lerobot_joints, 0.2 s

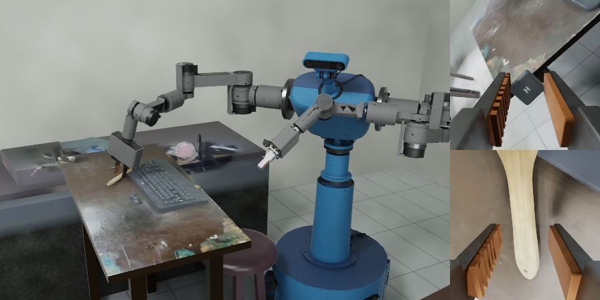R joints 46 42 -47 -110 -93 6, 602 -707 36, -5 -33 -94, 13 93 -34, 31. L joints -60 104 -68 -68 56 -8, 622 -115 176, 57 -51 -64, -82 -25 -52, 22. Base. Camera 2054 425 784, -85 -40 -34, -43 90 0
{"right_j1.pos": 46.1, "right_j2.pos": 41.5, "right_j3.pos": -47.0, "right_j4.pos": -109.6, "right_j5.pos": -92.9, "right_j6.pos": 6.3, "right_grip.pos": 46, "left_j1.pos": -60.5, "left_j2.pos": 103.9, "left_j3.pos": -67.9, "left_j4.pos": -67.9, "left_j5.pos": 55.8, "left_j6.pos": -8.0, "left_grip.pos": 32, "forward.pos": 0.0, "left.pos": 0.0, "turn_left.pos": 0.0}

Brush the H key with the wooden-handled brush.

{"right_j1.pos": 44.9, "right_j2.pos": 41.6, "right_j3.pos": -46.2, "right_j4.pos": -109.6, "right_j5.pos": -91.7, "right_j6.pos": 6.3, "right_grip.pos": 42, "left_j1.pos": -60.5, "left_j2.pos": 103.9, "left_j3.pos": -67.9, "left_j4.pos": -67.9, "left_j5.pos": 55.8, "left_j6.pos": -8.0, "left_grip.pos": 26, "forward.pos": 0.1, "left.pos": -0.1, "turn_left.pos": 0.0}
